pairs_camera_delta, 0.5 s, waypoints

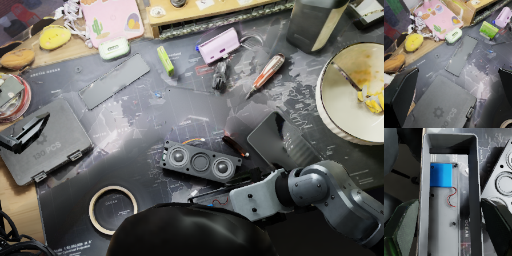R 75 127 640, -62 31 72, -26 -95 18, 59. L -254 -32 552, 40 -60 69, 89 42 -16, 82. Camera 727, 0 -19 -98

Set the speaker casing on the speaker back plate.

R: position x=+2 y=+6 z=+4 rotation rx=-0.7 ry=+0.3 rz=+0.9 grip=-13 | L: position x=+0 y=+0 z=+0
